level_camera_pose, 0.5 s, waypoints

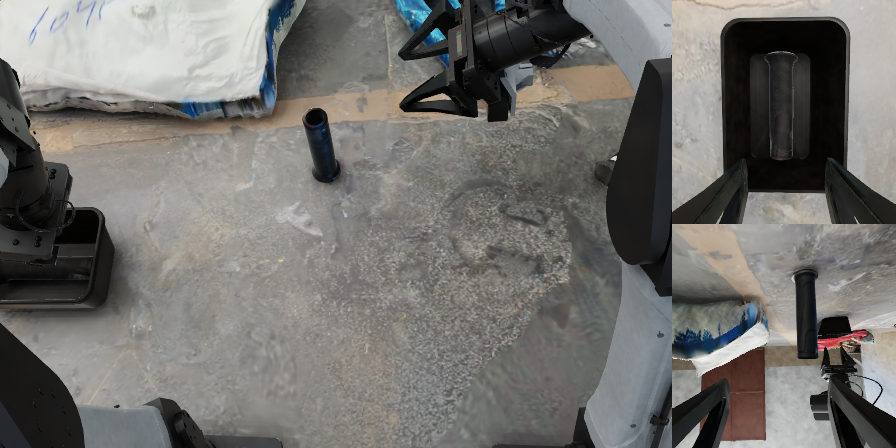R 42 546 415, -84 54 2, -4 -2 -100, 70. L -384 580 249, -37 93 0, 0 0 100, 55. Camera 690, -7 91 40, 100 8 0
R511637354416554502496498400070 L404645312463593500500500600055

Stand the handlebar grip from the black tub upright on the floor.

L400656316460591508503493600050
